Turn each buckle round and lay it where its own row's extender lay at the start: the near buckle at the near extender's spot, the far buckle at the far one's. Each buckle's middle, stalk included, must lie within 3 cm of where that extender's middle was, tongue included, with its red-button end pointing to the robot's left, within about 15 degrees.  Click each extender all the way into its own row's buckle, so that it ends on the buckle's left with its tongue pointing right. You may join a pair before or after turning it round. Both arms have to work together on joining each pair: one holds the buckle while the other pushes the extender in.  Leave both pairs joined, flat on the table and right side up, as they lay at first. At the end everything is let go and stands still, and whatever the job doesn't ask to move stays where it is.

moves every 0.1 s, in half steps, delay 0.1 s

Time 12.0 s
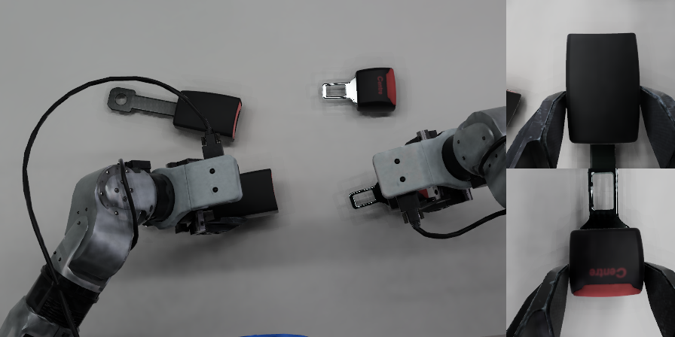C579 R543735293467594492477500597051e576676256 L496734289570571510515499401049e444701243

R486506499500514500490 L518506499
R486506499500512500490 L516506501500506502490
R486506499500512500490 L514506499
R488506497500510500490 L514506501
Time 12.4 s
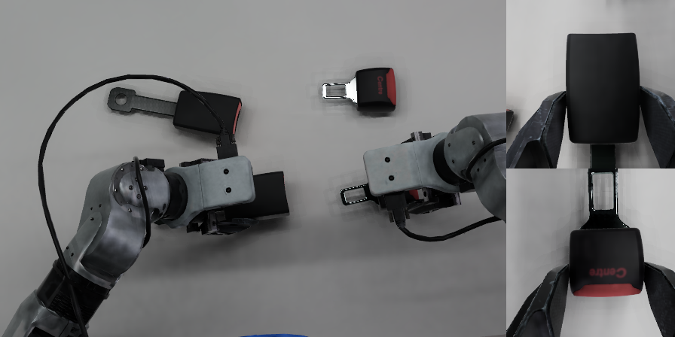C579 R541736293467594495484500599051e576676256 L499734289570571508512499401049e446702244

R490506497500508500490 L514504499500504500490
R490504497500508502490 L512504501500506500490
R492504499500506502490 L510504501
R490504497 L512504499
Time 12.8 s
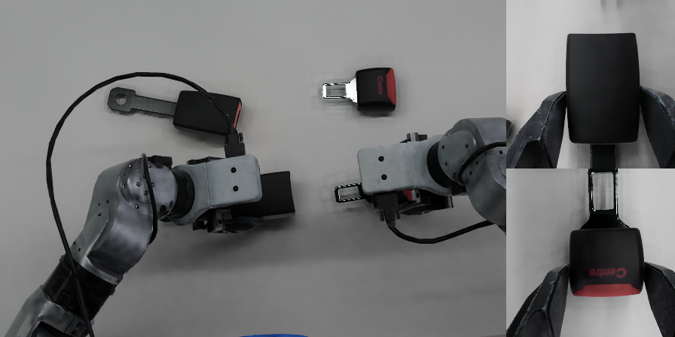C579 R539736293466594496489500599051e576677256 L501735289570571506510499401049e447702245

R490504499500504500490 L512502499
R490504499 L512502501
R490504499500504500490 L512504501502502502490
R490504499 L512504499
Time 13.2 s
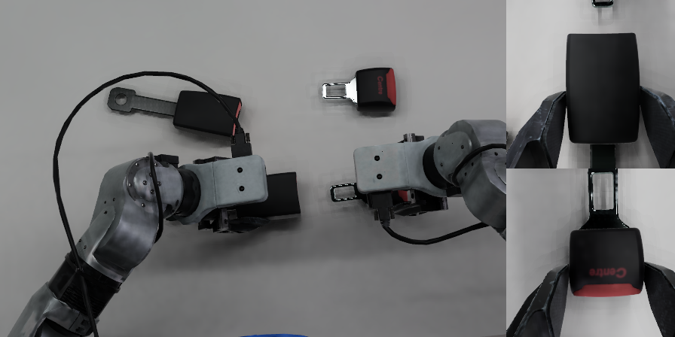C579 R538736292466594497492500600051e576678256 L503735289570571505509499400049e448702246

R490504499500504500490 L512504499502504502490
R490504499 L512504501
R488504499500504500490 L512502501
R490502499 L510502501
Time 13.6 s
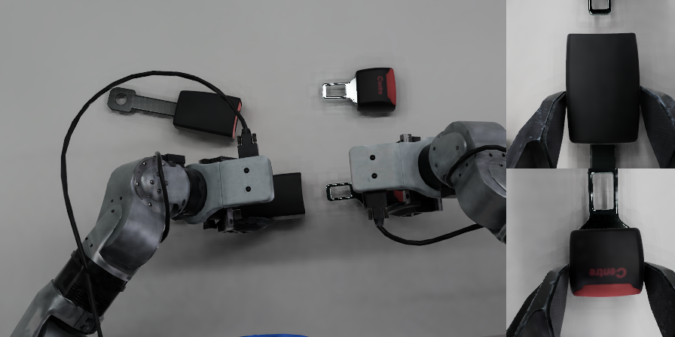C579 R537737293466594498495501600051e575678256 L504736289570572505508499400049e449702247

R494502498 L506500500
R496502498 L504500500
R496502500 L504500500
L504500500
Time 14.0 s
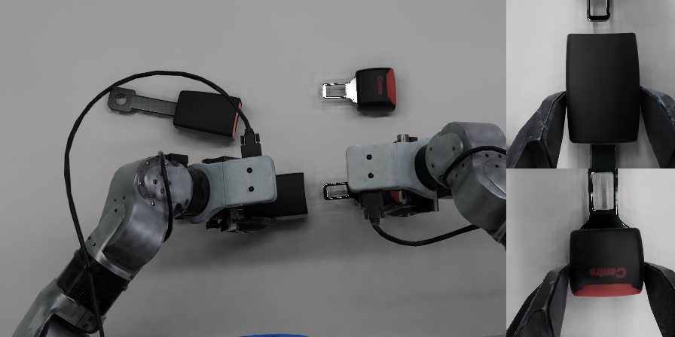C579 R536737292466594498496501600051e575679256 L505736289570572504507499400049e449702247

L504500500
hold
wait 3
R488502497502498500490
R478504496502498502490
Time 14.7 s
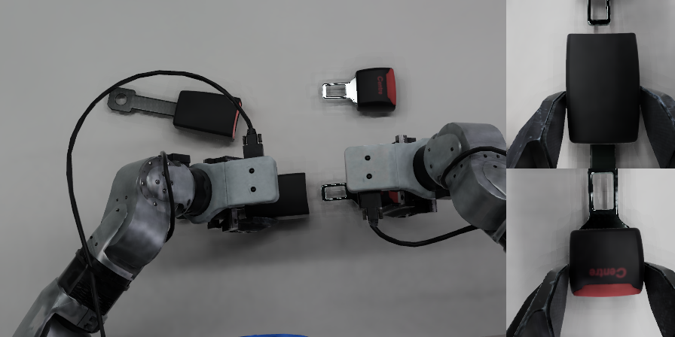C579 R535737292466594498495501600051e575679257 L505736289569572505507500400049e449702247

R482504497
R484502499
R482500499
R478498498
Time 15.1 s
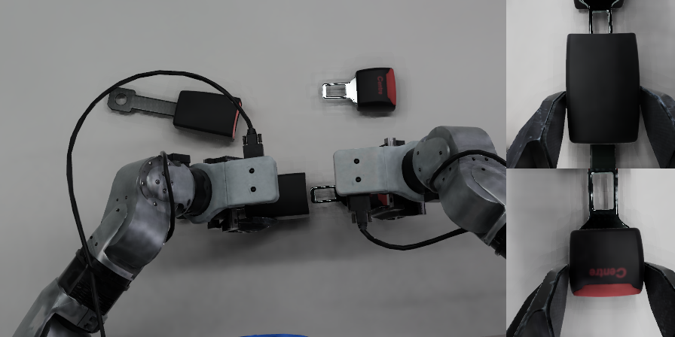C579 R532738292465593498495500600051e574680257 L505736289569572505507500400049e449702247

R480500499
R482500499
R484500497
R486500497
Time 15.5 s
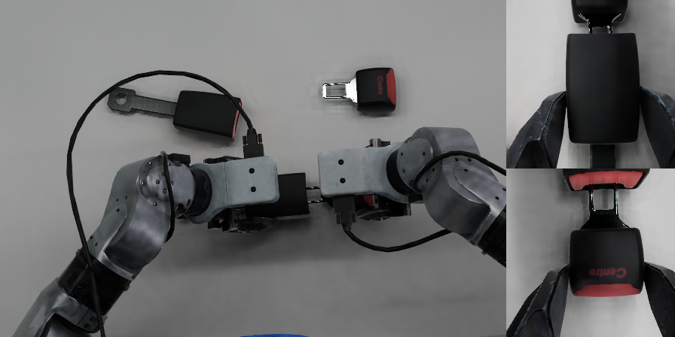C579 R528737291465593498495500600051e572681259 L505736289569572505507500400049e449702247

R486500499
R488500499
R492500499
R492500499
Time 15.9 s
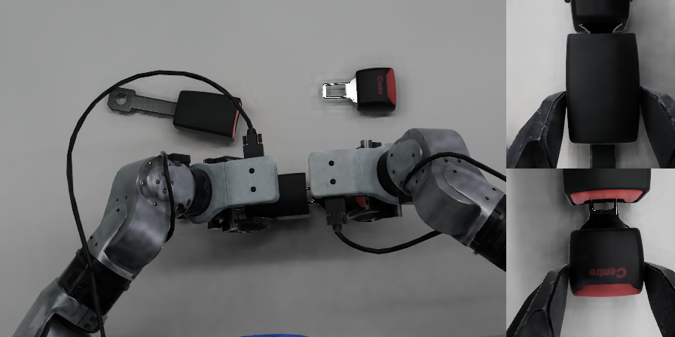C579 R526737291465594498495500600051e571682259 L505736289569572505507500400049e449702247

R490500499
R488500499
R486500497
R486500497
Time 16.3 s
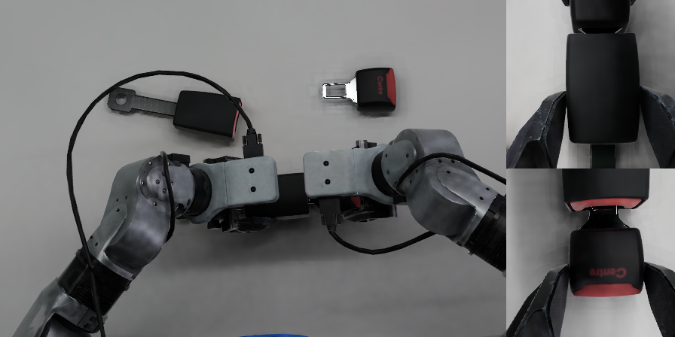C579 R525737291465594498496500600051e570682260 L505736289569572505507499400049e449702247

R484498497
R482498497
R478498496 L504498498
R478498496 L504498498
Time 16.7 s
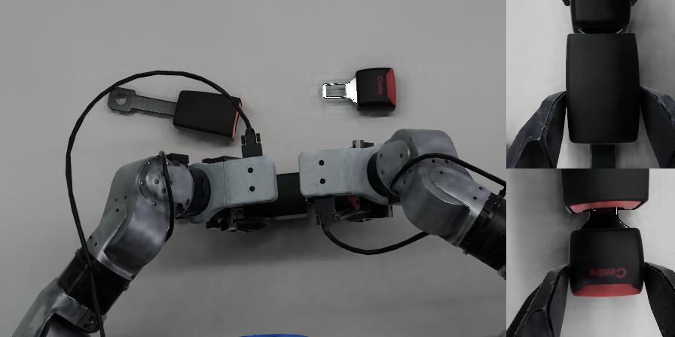C579 R524738291466594499497500600051e569683261 L504736290569573505508499400049e449702247

R480498497502496504490 L506496498
R488498495 L504498496
R486498495 L504498498
R486498495 L504498498
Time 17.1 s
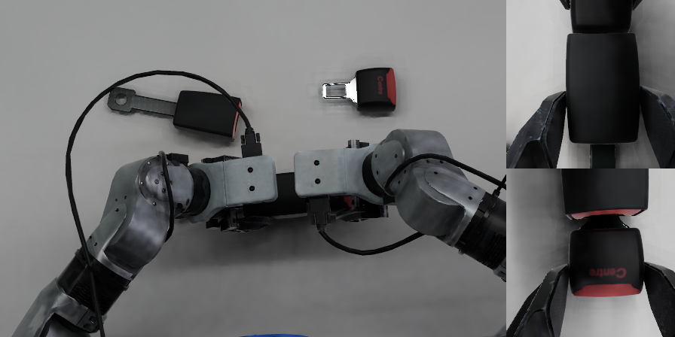C579 R523738291466594499497500600051e568683261 L504736290569573505508500400049e449702247

R486498495500496504490 L504498498
R486498495500496504490 L504498498
R490498497 L504498498
R492498497 L504498498
R492500497 L504498498
R492498497 L504498498
R492498497 L504498498
R492498497 L504498498
R492498497 L504498498
R492498497 L504498498
R492498497 L504498498
R492498497 L504498498
R492498497 L504498498
R496498498 L504498498
R500498498 L504498498
R500498498500496502518 L504498498500502498519
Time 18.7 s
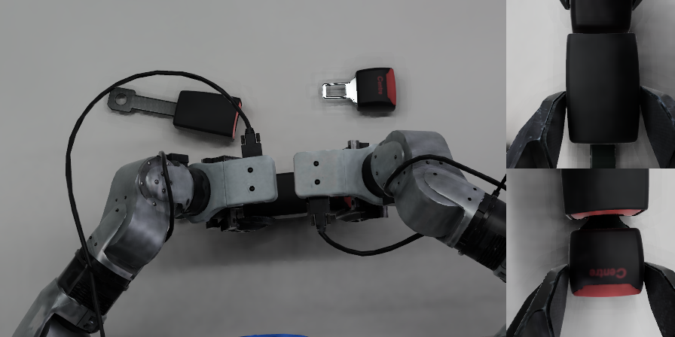C579 R523738291467594500497499600051e568683261 L504736290569573505508500400049e449702247

R496498498500496502518 L504498500500500498519
R504500500500502500512 L494504502498498502513
R516502505498506496500 L480514505495494508500
R516502505498506496500 L484512503498496506500
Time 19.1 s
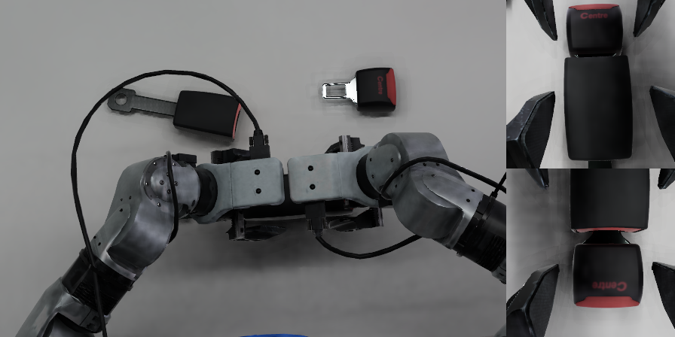C579 R520737290463593499492498600067e568684261 L507735289571570504505500400066e450703247

R516504505498506496500 L488508503
R512502505498506496500 L494504502
R504502502498504494505 L488494501
R494500500501500492505 L482484499
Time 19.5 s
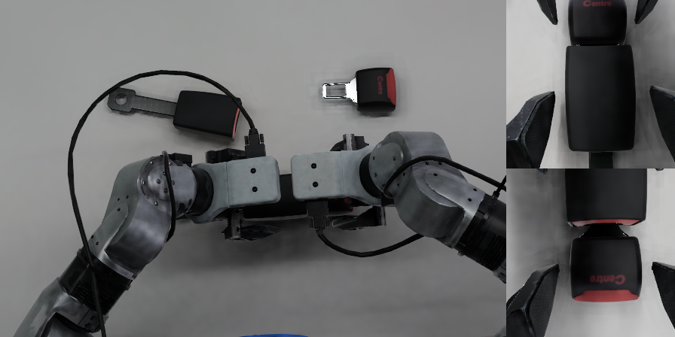C579 R521737291465594499495499600068e568683261 L505736289570571504506499400066e449702247

R488502497501498488500 L478476496
R486504495501498488500 L480472497
R488504497501498486500 L480472495
R488504497501498486500 L480472495
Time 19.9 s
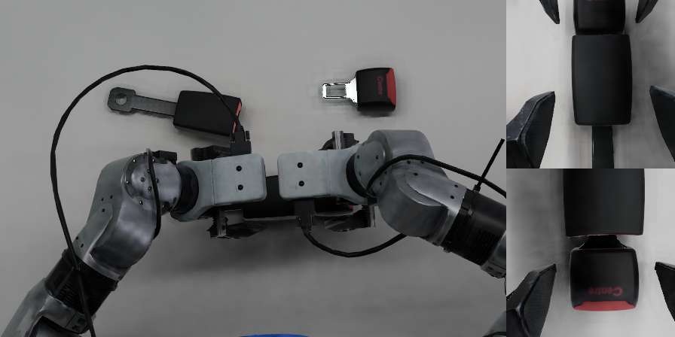C579 R519737291470595499494499600072e565683264 L501732289569572505507500400066e447701247

R490504497501498486500 L480472497
R490506497501498486500 L478476494
R488506497501498486500 L476478496
R486506499501498484500 L474480496
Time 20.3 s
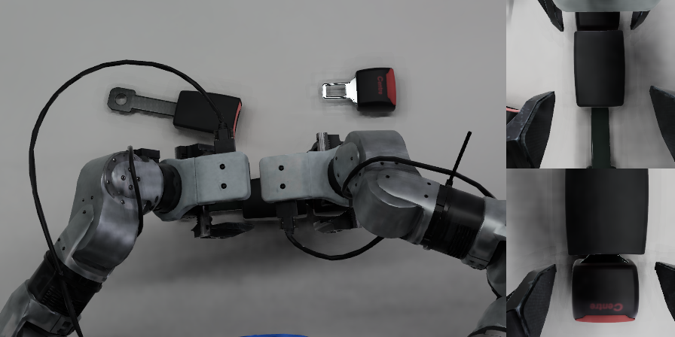C579 R516737291476597499493500600072e561684267 L497728289569572505507500400066e444699246

R490506499501500484500 L474480496
R490506501501500484500 L472480494
R490506501501500484500 L474480496
R488506501503498482500 L472480496
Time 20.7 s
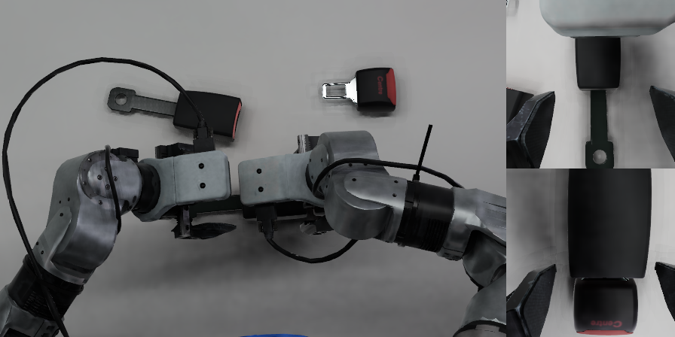C579 R513737290484599498492500600072e555684270 L492725288569572504507500400066e440698245

R488506501503498482500 L472482496
R488508501503498482500 L470482496e472478492
R488508503503500480500 L472482496e470474492
R488508503503500482500 L474482496
